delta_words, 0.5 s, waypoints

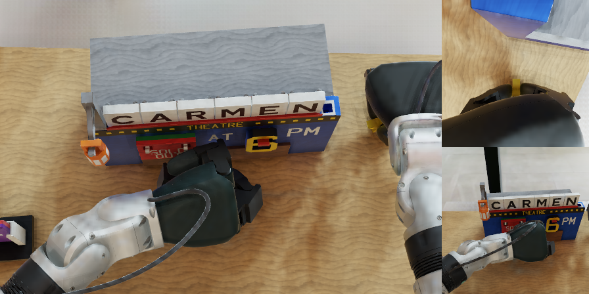R 195 782 281, -11 99 -3, -24 0 97, 9, tips -25 73 122, -24 89 121, -58 39 54. L -4 769 217, 12 71 69, 98 2 -19, 33, tips 14 59 126, 14 95 125, 46 35 50. Camera 880, 0 95 31, 100 0 0

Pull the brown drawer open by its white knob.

R down 1 tipaway 0 close 9i500500500 L right 1 up 1 near 1 tipaway 0 close 33t498511497i498493498
